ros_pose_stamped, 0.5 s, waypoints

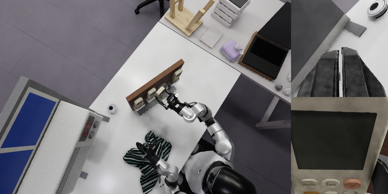R 396 -201 305, 95 -18 -26, -18 -98 4, 47. L 360 63 177, 96 -15 -22, -26 -70 -67, 0. Camera 352 8 1089, 12 -19 -97, -85 -53 0
right_pose: {position: {x: 0.3960, y: -0.2012, z: 0.3048}, orientation: {x: 0.791, y: -0.060, z: 0.605, w: 0.070}}
right_gripper: {position: 0.0467}
left_pose: {position: {x: 0.3601, y: 0.0630, z: 0.1766}, orientation: {x: -0.704, y: 0.342, z: -0.595, w: 0.184}}
left_gripper: {position: 0.0000}

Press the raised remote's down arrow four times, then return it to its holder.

right_pose: {position: {x: 0.4115, y: -0.1406, z: 0.2827}, orientation: {x: 0.830, y: 0.017, z: 0.556, w: 0.038}}
right_gripper: {position: 0.0010}
left_pose: {position: {x: 0.3625, y: 0.0566, z: 0.1793}, orientation: {x: -0.704, y: 0.345, z: -0.593, w: 0.186}}
